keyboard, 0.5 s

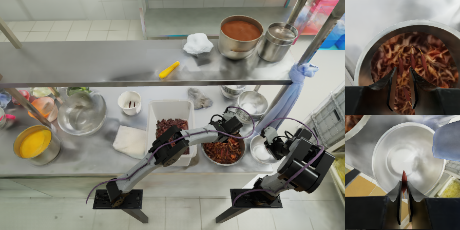R 474 965 396, -20 84 51, 77 -19 61, 9. L 241 983 492, 25 79 57, 92 0 -40, 23. Camera 1087, -1 84 54, 100 2 0

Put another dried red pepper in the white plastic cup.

R> x2 L> a2 f12 s3
